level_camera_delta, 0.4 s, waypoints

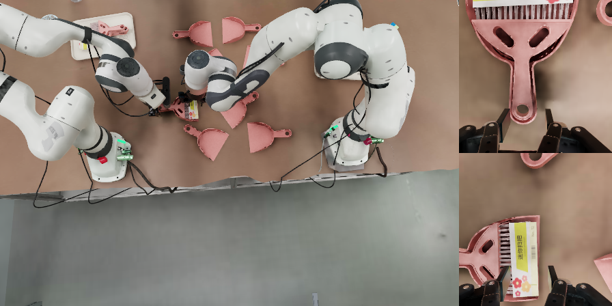R -161 1108 471, -16 99 -1, 98 16 9, 51. L -332 1127 456, 1 100 0, 6 0 -100, 48. Camera 1161, -1 98 22, 100 1 0

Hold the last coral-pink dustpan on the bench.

R489519503499497500499 L501515506500500500500
